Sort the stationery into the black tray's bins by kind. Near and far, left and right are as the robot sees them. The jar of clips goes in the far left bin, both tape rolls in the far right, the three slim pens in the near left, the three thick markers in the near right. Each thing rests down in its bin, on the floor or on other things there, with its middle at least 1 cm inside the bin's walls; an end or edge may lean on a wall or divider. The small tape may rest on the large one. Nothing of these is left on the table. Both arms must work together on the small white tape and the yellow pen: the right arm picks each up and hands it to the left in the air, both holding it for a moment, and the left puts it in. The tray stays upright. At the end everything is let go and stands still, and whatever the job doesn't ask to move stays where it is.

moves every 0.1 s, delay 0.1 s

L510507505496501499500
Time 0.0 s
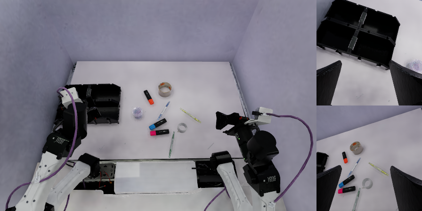C560 R573652333493509599593536503083 L423670347471539587593491535082

L519514510493501498500
L528520514489501498500
L531520516488500497500
L529516515489498496500
L527508516492497494500
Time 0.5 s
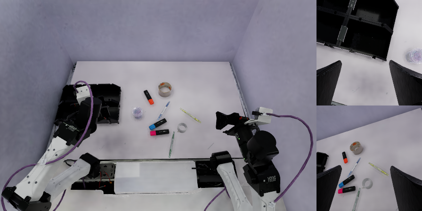C560 R573652333493509599593536503083 L433682352475556579595499531082

L528505516493497494500
L531506517493498493500
L534507517492500493500
L536509517491500492500
L537509516491501492500
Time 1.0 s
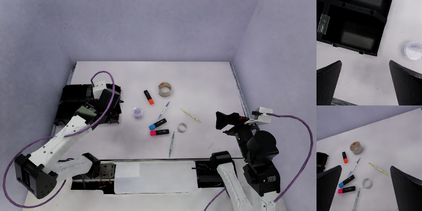C560 R573652333493509599593536503083 L444690359475569568595503532082

L538510516490501492500
L538510516490501492500
L538510516489501492500
L538511516489502493500
L539511515489502493500
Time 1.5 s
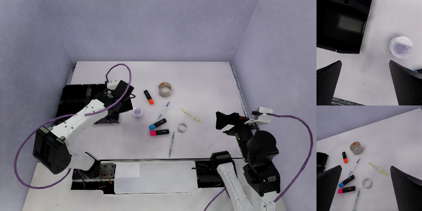C560 R573652333493509599593536503083 L455698365479580557595503530082

L539512515488502493500
L538512514488502493500
L528506509492501494500
L524506506493501495500
L521504504493501496500
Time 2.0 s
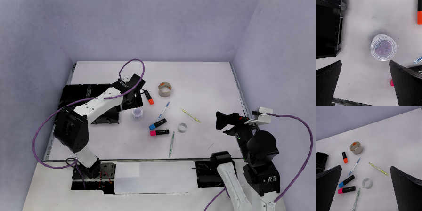C560 R573652333493509599593536503083 L467708370484589543596504528082

L522504507494501496500
L519503506495501496500
L514503502496500497500
L511500501497500497500
L510499502498500497500
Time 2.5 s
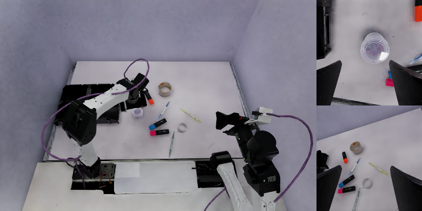C560 R573652333493509599593536503083 L472712372487592536596504526082

L510500502498500497500
L509500503498500497500
L509499505498500497500
L509499506
L507496506
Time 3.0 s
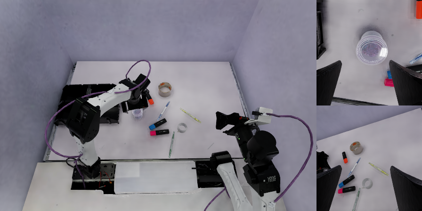C560 R573652333493509599593536503083 L473716372488594531597504525082

L506494505
L505492505
L504491506
L504491506
L504491506
L504492505
L502495503
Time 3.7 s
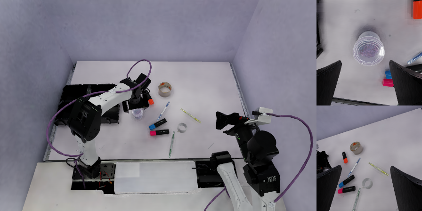C560 R573652333493509599593536503083 L474716373489594531597503525082

L501498500
L500499499
hold
L500507501
L501516503
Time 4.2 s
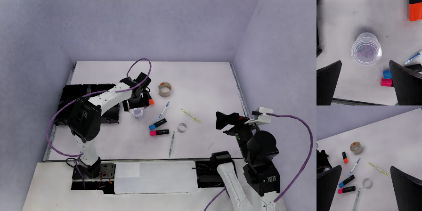C560 R573652333493509599593536503083 L475715373490594532597501526082

L501524502499500501500
L501532502
L498534498
L496533495
L497526496
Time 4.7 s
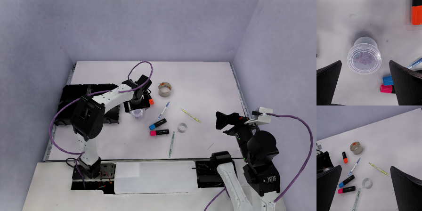C560 R573652333493509599593536503083 L475722374489594531597502526082

L499522498
L499517500
L498516499
L497513497499500500460
L497512496499500501460
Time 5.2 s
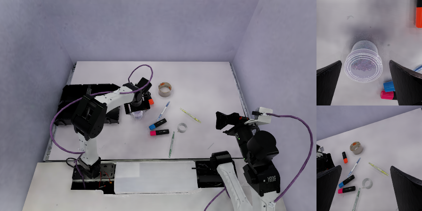C560 R573652333493509599593536503083 L476725375490594533597501526071

L497511495498500501460
L497511495498500501460
L496511495498500501460
L497511495498500501460
L498501496
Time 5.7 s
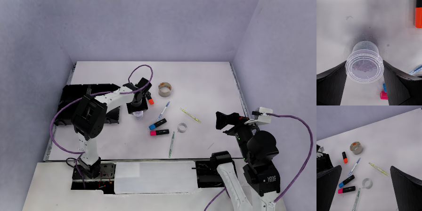C560 R573652333493509599593536503083 L476725374490594533597501526057

L498491497
L497472497
L495453498
L490438502
L482430504
L474438501
L471445499
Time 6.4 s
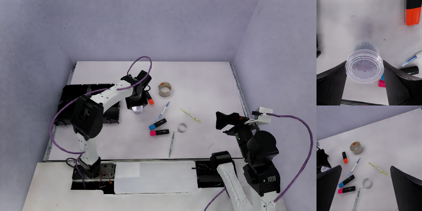C560 R573652333493509599593536503083 L474711377490595531596501528057

L479461496
L488473494500503501490
L494481495501503500490
L497482497502503500490
L498481499503503499490
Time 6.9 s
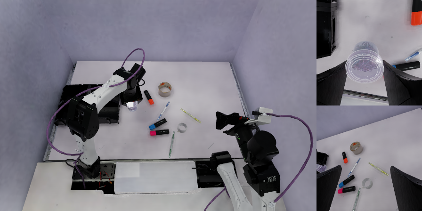C560 R573652333493509599593536503083 L469706376488595529596503528057

L498481499503503499490
L498482500503502499490
L499485501503502499490
L499493501
hold
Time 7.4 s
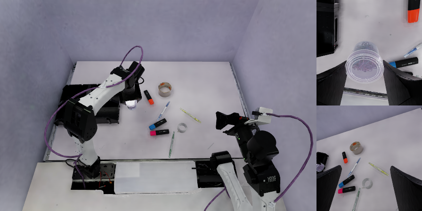C560 R573652333493509599593536503083 L469700376490594532597501526057

L499504500
L500504500
L500504500
L500504500
L500504500
L500504500
L500504500
L500504501
L500504500
L487503504
L474503507
L461503511
L455502511
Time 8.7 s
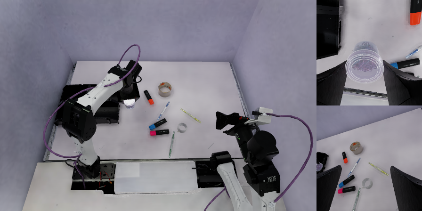C560 R573652333493509599593536503083 L464701377489595531596502527057

L457498511
L460493511503504498490
L461491511504505498490
L461491512504505498490
L461492511503505498490
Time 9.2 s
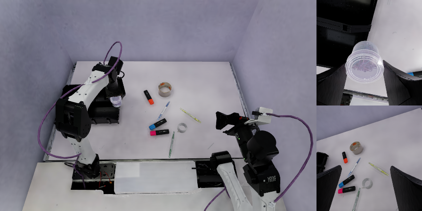C560 R573652333493509599593536503083 L444702382488595528595503530057

L461493512503505499490
L461493512503505499490
L461493514504505499490
L462493516504506499490
L461492519504506499490
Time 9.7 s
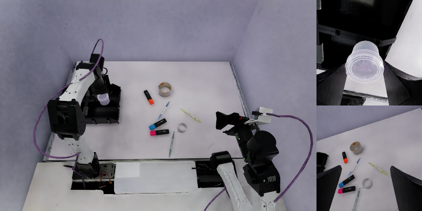C560 R573652333493509599593536503083 L426702384488596527595503531057

L461492522504506499490
L461495522504505499490
L461497520503505499490
L461497518502505499490
L461496519502505499490
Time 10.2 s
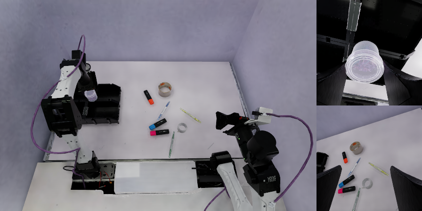C560 R573652333493509599593536503083 L409701390488595529595502530057

L461496517502505499490
L461498515501505499490
L461498514500505499490
L461500514500505499490
L462501513500505499490
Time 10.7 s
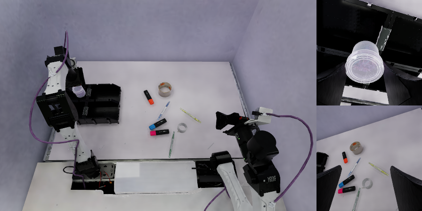C560 R573652333493509599593536503083 L391700397488595530595502530057

L465510511500505498490
L468516510500505498490
L481529507501505498490
L493537506501505498490
L502539507503504499490
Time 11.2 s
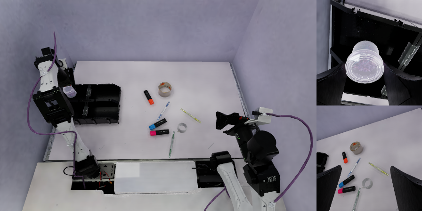C560 R573652333493509599593536503083 L378708398489596527596502529057

L505537509504504499490
L503529512505503500490
L502515514506503501490
L502513514506503501490
L503515511505503500490
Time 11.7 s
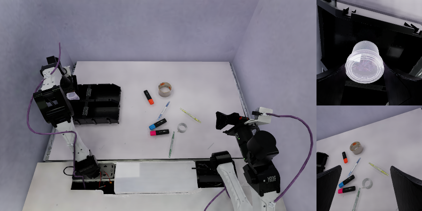C560 R573652333493509599593536503083 L379719398490595528596502529057

L505518507503503500490
L505516506503503499490
L505514507503503499490
L504513507503502499490
L505513507502503499490
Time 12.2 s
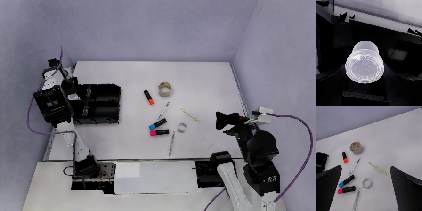C560 R573652333493509599593536503083 L379723398490595529596502529057

L505509506502503499514
L505506505502503499509
L506505504501503499509
L506506503
L506506503
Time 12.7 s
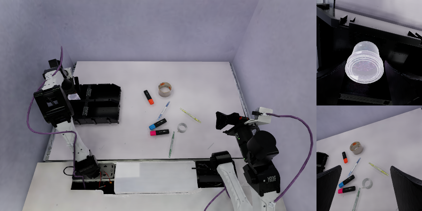C560 R573652333493509599593536503083 L378723398489595530596502528066

L506506503
L506506503
L505506502
L505505502
L504504502
L504503502
L503501501
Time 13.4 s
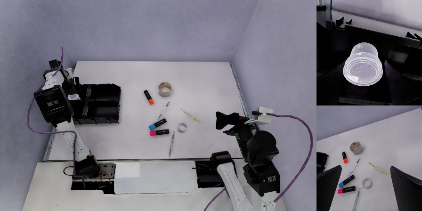C560 R573652333493509599593536503083 L379725399490595531596501527066

hold
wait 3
L500483499
L500466500
L500445500
L500426502502499501500
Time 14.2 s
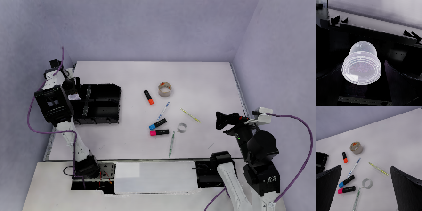C560 R573652333493509599593536503083 L380722399491595530597501526066

L512433500502498500500
L525448494
L540468489498497499484
L546473491499495500484
L546475495503494502488
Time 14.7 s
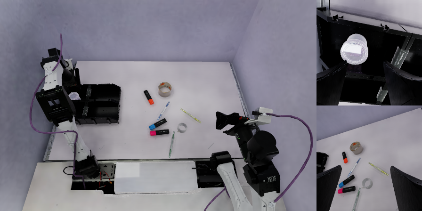C560 R573652333493509599593536503083 L389708402494595530597499524051

L543479495504492503500
L539485496504491503500
L537487500505491503500
L536488503506491504500
L536487504507491504500
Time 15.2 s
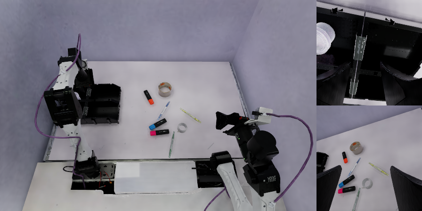C560 R573652333493509599593536503083 L409709400493596528597500525051

L536486505508490504500
L536486506508490504500
L535486506508490504500
L535486506508490503500
L535487505507490503500
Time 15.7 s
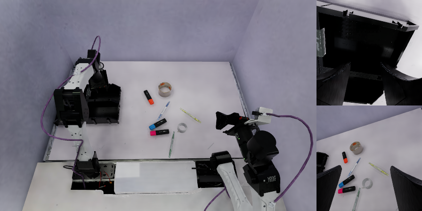C560 R573652333493509599593536503083 L427711401491595530596501527051

L535488505507490503500
L535490505507490503500
L536492506507490503500
L536494507506490503500
L536496508506490503500
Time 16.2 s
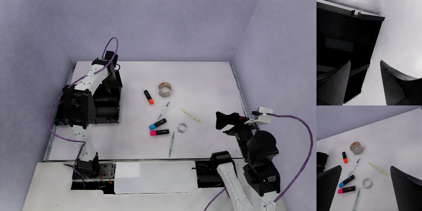C560 R573652333493509599593536503083 L443711401489594532596501530051

L536498510505490503500
L535498511505490503500
L535497510505490503500
L535496508505490504500
L535496506504490504500
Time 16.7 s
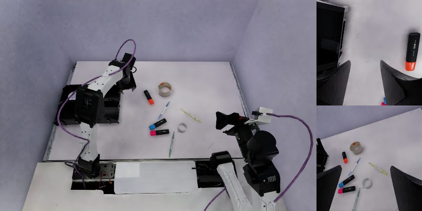C560 R573652333493509599593536503083 L463714402488593535594500533051

L535497506504490504500
L534498506503490504500
L531499505503490504500
L517497504503491504500
L513498502503491504500
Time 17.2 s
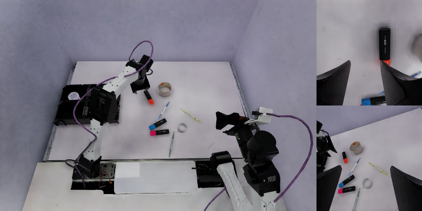C560 R573652333493509599593536503083 L481717404487592536593499536051

L509497502503492505500
L511496506504492504500
L509498505503493504500
L504500502502494504500
L499501503502494505500
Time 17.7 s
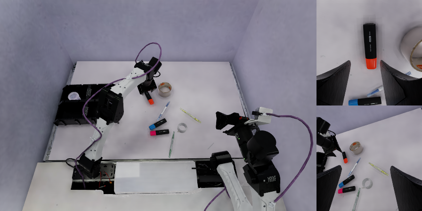C560 R573652333493509599593536503083 L489719404485592536592500539051

L496500503503494505500
L497500505504495504500
L497499504504495504500
L498500505504495504500
L498502506504495504500
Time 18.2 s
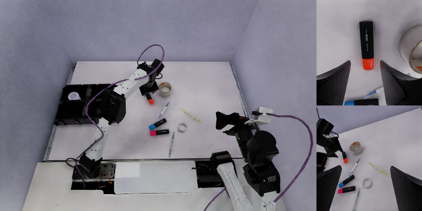C560 R573652333493509599593536503083 L490721403484592535592501540051

L497502506504495504500
L496498507504496503500
L495493509505496502500
L495492509505496502500
L494492509505496502500
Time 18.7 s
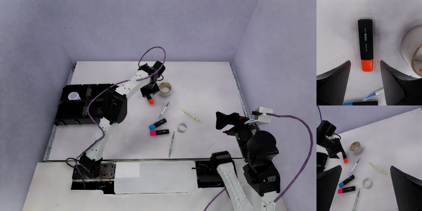C560 R573652333493509599593536503083 L491724403483592534591502540051

L494492508505496503500
L495492508504496502500
L496493507504497502500
L497495503
L496501499
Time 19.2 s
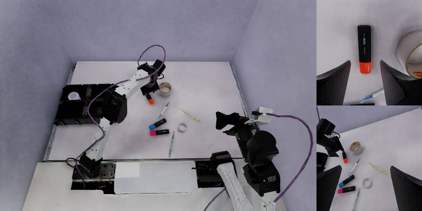C560 R573652333493509599593536503083 L490721406480590539590501544051

L497502497
L498502497
L499502497
L499502497
L500502498
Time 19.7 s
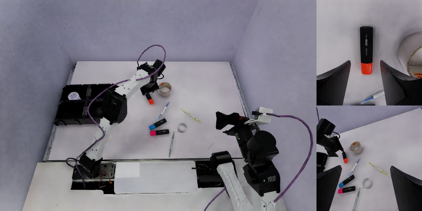C560 R573652333493509599593536503083 L489721405479590538590502544051

hold
hold
hold
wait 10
L503510498
L505520496
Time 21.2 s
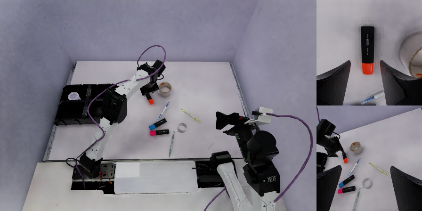C560 R573652333493509599593536503083 L489722405478590537590503544050

L506527496
L509525501502501497500
L509517505504500496500
L507512506504500496500
L507507506504500496500
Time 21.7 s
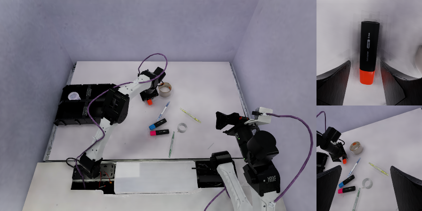C560 R573652333493509599593536503083 L489733402477591535590507543050

L506510505503499496500
L506512505503500497500
L506514504502500497500
L505515503
L504517503
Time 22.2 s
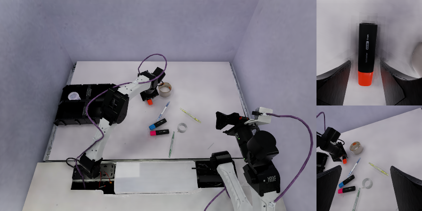C560 R573652333493509599593536503083 L489733402478590537590504543050

L504516501500500499460
L503516500499500499460
L500516498498499500462
L497516496497499501475
L497516496497499501475
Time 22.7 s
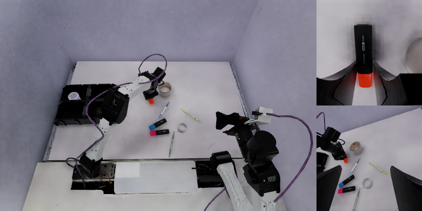C560 R573652333493509599593536503083 L491733404481590540590500543026

L497516496497499501475
L498501497497499501490
L499485498497499501490
L497467498497499501490
L496448497
L490433495500507499490
L484427493501514499490
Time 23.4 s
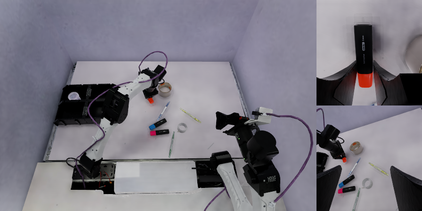C560 R573652333493509599593536503083 L491726404479590537590503543026

L479434489500521499490
L479434491502525498490
L483446497503519497490
L490460502504513497490
L498472506504508496490
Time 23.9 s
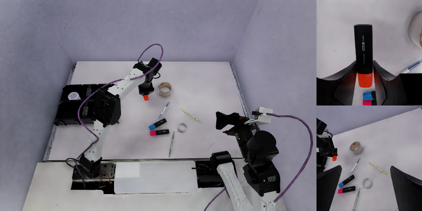C560 R573652333493509599593536503083 L485713399486592537597506523026

L501478505504505496490
L500478505505503496490
L500478506505502496490
L499478506505501496490
L500479506505500497490
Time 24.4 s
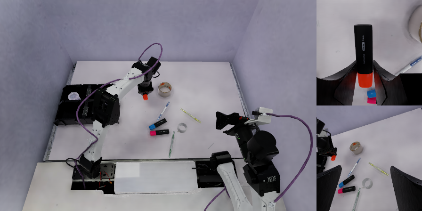C560 R573652333493509599593536503083 L485712399488592537598505518026

L500484505504500497490
L501491504
L502497503
L502501502
L501501502
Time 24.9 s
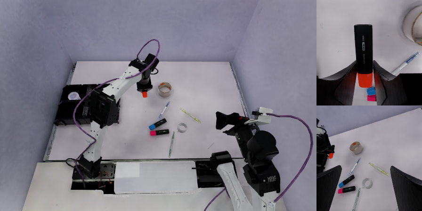C560 R573652333493509599593536503083 L485707400491591541598502518026

L501501502
L501501502
L501502501
L500503500
L500504500
L500504500
L500504499
L490503495500507502490
L479503491501514503490
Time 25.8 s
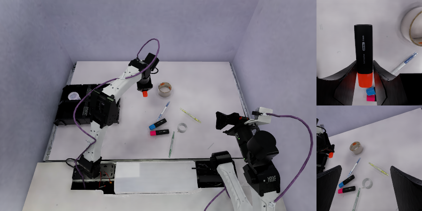C560 R573652333493509599593536503083 L485707401491590542598501518026

L469502485502521504490
L466493485504525503490
L470485490507528501490
L473486492507531501490
L473492490506532502490
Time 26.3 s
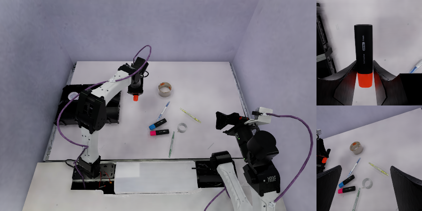C560 R573652333493509599593536503083 L472707394498590544600505492026

L472498488505532503490
L472499486505532504490
L473498486505533504490
L474496487505533503490
L474497486505533503490
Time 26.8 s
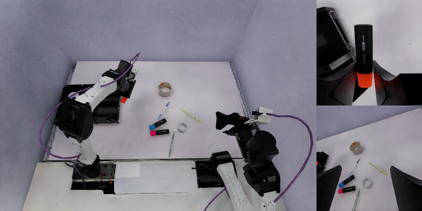C560 R573652333493509599593536503083 L459706389510589545591510460026

L474498485504533503490
L474500483504534503490
L475501483504534503490
L475502482503534503490
L476502481503535503490
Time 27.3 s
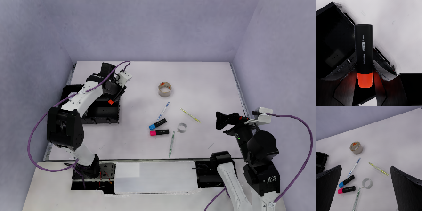C560 R573652333493509599593536503083 L445705385521587544573517434026

L477503479502535502490
L477506474500535503490
L477508471499535502490
L479511470499536502490
L480514470499536502490
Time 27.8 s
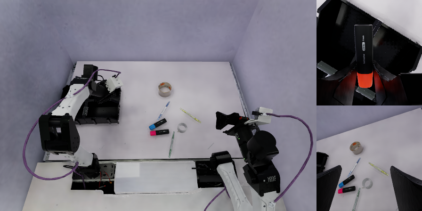C560 R573652333493509599593536503083 L432703382530586540546524414026

L484521471498536501490
L489527473498536501490
L499538479498530499490
L507550483496525498490
L513555488495517496490
